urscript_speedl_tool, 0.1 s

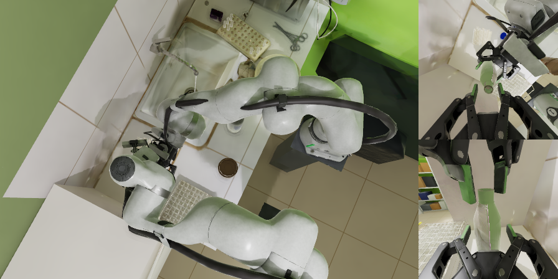R -236 1378 78, -52 14 -84, -85 0 52, 91. L -230 1286 88, -1 100 1, 99 1 15, 56. Camera 1526, 0 99 17, 100 0 0

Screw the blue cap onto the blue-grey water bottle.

speedl(in_tool([0.000, 0.000, 0.000, 0.00, 0.00, 0.00]), a=5) # right
rq_move(1) # right
speedl(in_tool([0.000, 0.000, 0.000, 0.00, 0.00, 0.00]), a=5) # left
rq_move(97) # left
